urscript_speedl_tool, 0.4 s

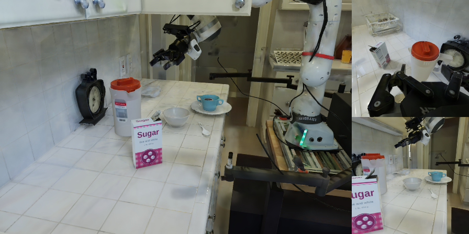R -77 253 1106, -65 45 -61, -69 0 73, 88. Camera 523, 0 40 92, 100 -1 0

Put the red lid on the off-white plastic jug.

speedl(in_tool([0.000, 0.001, 0.001, 0.00, 0.00, 0.00]), a=5)
rq_move(1)
